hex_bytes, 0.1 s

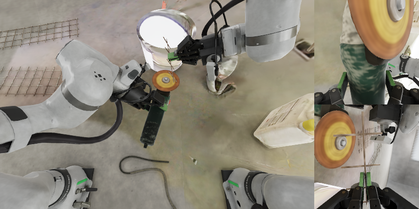R 55 398 369, -91 41 6, -42 -91 -2, 3. L 5 501 201, 66 73 -15, 72 -68 -16, 67. Camera 721, 0 91 40, 100 0 0

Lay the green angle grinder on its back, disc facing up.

7DC7EE806800800800FEE800800800800800800B20
